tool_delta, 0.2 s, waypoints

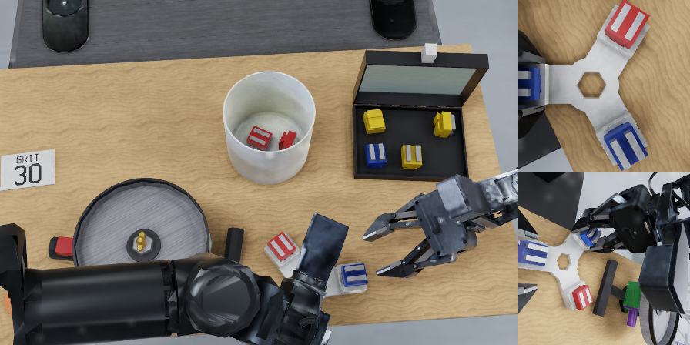R 168 810 221, -78 58 -24, -30 0 95, 44. L 49 862 134, 6 99 15, 92 0 -38, 40. Camera 895, 0 92 39, 100 0 0

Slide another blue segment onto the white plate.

R501499499500500500501 L504490499496501519461
